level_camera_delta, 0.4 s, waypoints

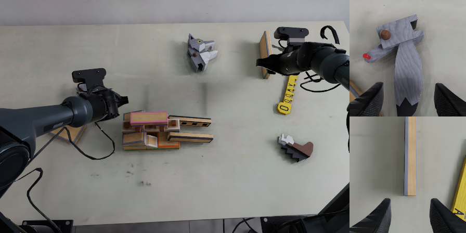R 328 625 478, 2 86 51, 100 1 -5, 39. L -217 657 358, -34 82 45, 93 21 31, 55. Camera 717, 2 90 44, 100 -2 0

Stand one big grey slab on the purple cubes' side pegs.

R500563533498500500501 L500500500500500500501
